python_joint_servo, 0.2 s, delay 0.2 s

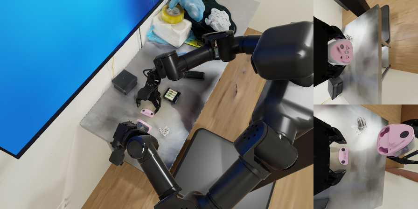R joints -60 -4 76 -64 -13 40 54, 497 119 29, -3 47 -88, 100 8 1, 86. L joints -25 53 -28 -102 178 -28 83, 443 260 90, -1 -51 -86, 100 0 -1, 77. Camera 174 574 1059, 25 -43 -87, -87 -50 0
right.servo_j([-1.044, -0.069, 1.329, -1.117, -0.227, 0.705, 0.944])
right.gripper.move(0.086)
left.servo_j([-0.428, 0.928, -0.497, -1.784, 3.105, -0.484, 1.456])
left.gripper.move(0.077)

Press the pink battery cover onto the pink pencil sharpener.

right.servo_j([-1.000, -0.035, 1.315, -1.029, -0.230, 0.624, 0.916])
right.gripper.move(0.080)
left.gripper.move(0.063)
